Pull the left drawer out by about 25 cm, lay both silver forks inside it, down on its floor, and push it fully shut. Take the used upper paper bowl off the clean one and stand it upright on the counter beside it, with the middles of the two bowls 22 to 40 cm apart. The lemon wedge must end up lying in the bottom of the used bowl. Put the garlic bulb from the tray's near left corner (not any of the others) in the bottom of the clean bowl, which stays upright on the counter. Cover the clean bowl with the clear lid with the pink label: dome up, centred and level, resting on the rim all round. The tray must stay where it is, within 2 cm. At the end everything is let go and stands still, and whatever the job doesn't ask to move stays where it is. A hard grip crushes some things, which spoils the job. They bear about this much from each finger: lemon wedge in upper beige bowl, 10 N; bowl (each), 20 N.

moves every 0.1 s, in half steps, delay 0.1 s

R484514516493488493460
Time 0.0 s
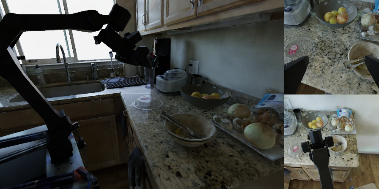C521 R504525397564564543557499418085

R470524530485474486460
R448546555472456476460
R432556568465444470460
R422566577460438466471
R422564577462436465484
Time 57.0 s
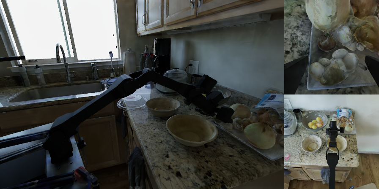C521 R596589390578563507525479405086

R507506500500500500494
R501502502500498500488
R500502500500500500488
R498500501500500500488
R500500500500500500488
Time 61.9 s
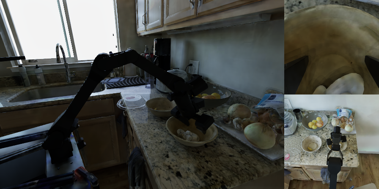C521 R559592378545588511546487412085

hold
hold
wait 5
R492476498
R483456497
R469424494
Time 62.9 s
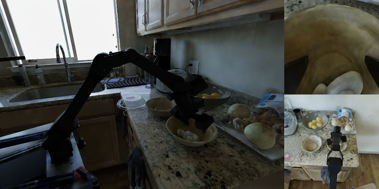C521 R558588377545589511546487412085

R458406492
R437404496497492495500
R421412505494484492500
R409446533490466482460
R404478555486452476460
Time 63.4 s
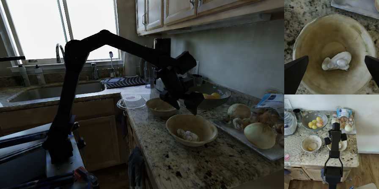C521 R544568378548587513552484416079

R397502572482440469460
R393504574482438466478
R390506577482436466500
R390504577482436466500
R390504577481436465500
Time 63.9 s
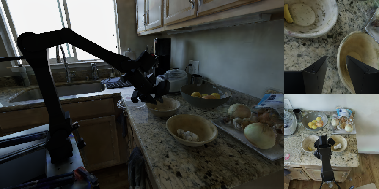C521 R515567397559574533579454461029

R393502577481436465500
R391504578482436466500
R390504577482436466500
R390506577484438465500
R390508577484438465500
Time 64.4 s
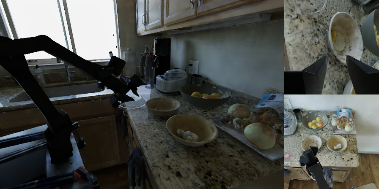C521 R488567416554563555569429514029

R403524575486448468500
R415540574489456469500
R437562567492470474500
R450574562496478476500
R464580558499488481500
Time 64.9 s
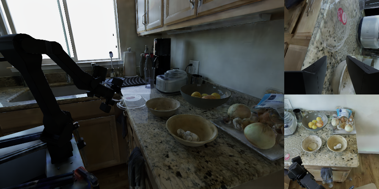C521 R469579434547556568540417540029

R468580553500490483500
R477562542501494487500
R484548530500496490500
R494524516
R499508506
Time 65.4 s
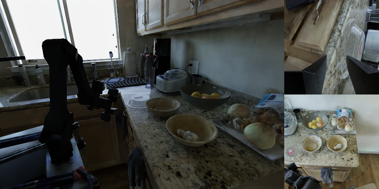C521 R463593443549550571529414542029

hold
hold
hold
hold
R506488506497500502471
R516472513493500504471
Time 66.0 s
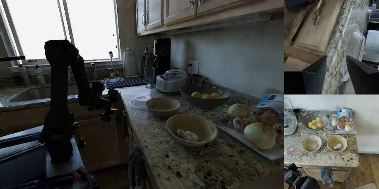C521 R464593443549551571529414542022

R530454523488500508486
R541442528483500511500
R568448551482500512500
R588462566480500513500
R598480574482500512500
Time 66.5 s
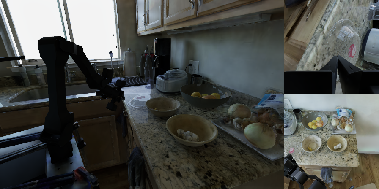C521 R478582454544565562537424553000

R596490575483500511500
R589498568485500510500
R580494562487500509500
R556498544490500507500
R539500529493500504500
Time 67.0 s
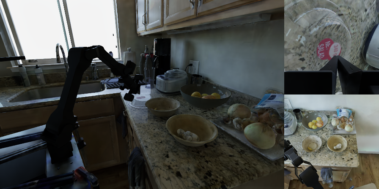C521 R498582469538576553543435562000

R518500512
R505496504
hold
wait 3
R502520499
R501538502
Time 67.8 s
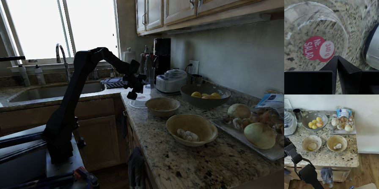C521 R500583471537577552544436563000

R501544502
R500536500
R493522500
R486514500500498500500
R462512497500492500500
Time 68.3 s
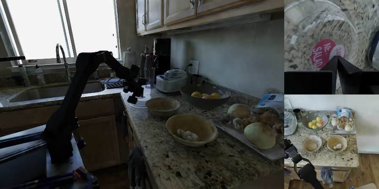C521 R500589471538576553543435563000

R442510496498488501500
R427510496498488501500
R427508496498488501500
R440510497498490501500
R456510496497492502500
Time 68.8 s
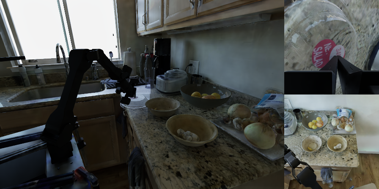C521 R486589471533576557537434566000

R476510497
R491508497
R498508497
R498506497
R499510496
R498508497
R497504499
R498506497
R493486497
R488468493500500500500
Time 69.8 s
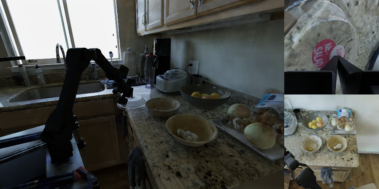C521 R482589471531576557536435567000

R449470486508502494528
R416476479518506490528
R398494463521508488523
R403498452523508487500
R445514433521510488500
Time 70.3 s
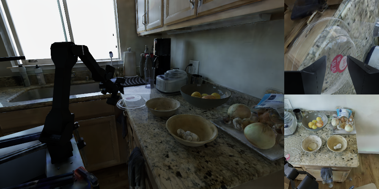C521 R463585463539567564533425558030

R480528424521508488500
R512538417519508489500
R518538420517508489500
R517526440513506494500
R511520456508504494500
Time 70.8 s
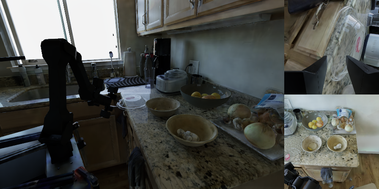C521 R463592444549553570530415543028

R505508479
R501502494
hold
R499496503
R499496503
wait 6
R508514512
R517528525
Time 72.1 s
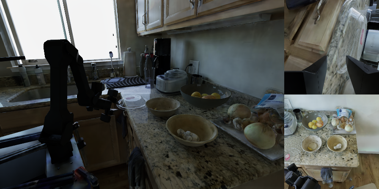C521 R464594442550551570528414542028

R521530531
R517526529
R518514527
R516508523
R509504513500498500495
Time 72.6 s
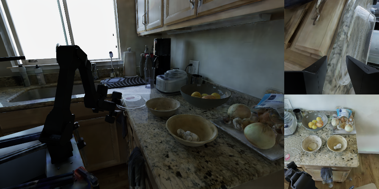C521 R469600449550550571529414541028

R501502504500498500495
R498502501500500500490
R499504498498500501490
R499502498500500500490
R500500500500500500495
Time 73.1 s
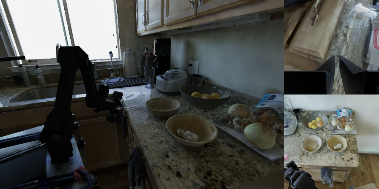C521 R469600450549551571529414542008

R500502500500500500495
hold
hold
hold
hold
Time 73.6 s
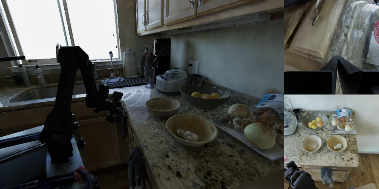C521 R469600450549550571529414542000

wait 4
R499494498
R500488500
R500486500
R500484500
R499482498
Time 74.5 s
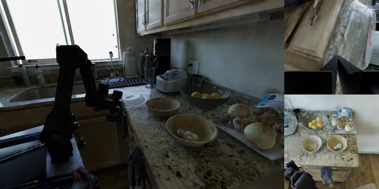C521 R469598450549550571529414542000

R497482495
R490486485
R484486480
R477492477500498500528
R474494479500498500528
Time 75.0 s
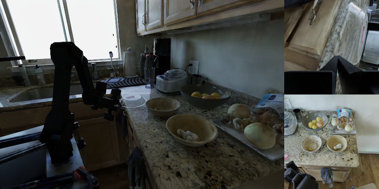C521 R466594447549550571528414542009

R484498487498500501519
R495498496
hold
hold
hold
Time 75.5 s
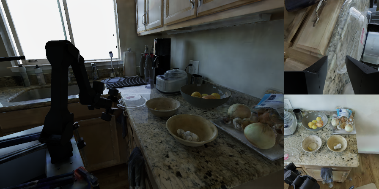C521 R463594445548551571528414543027

R508510512
R517524525
R518526531
R517520529
R514512524
R515508522
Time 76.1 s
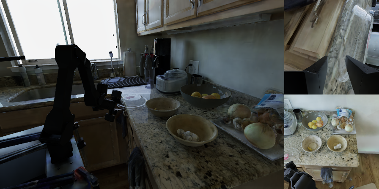C521 R467598451549551571529414542027

R508502512
R504502502
hold
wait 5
R500500500502498499495
R500500500502498499495
